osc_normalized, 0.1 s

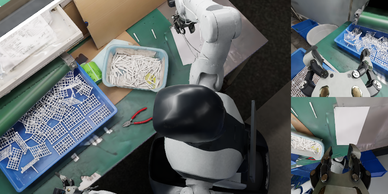R 93 -521 151, 0 0 -100, -92 -39 0, 50. L 562 250 203, 96 -13 -24, -13 -99 3, 120. Camera 183 245 1694, 3 -27 -96, -99 -11 0

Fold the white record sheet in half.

done
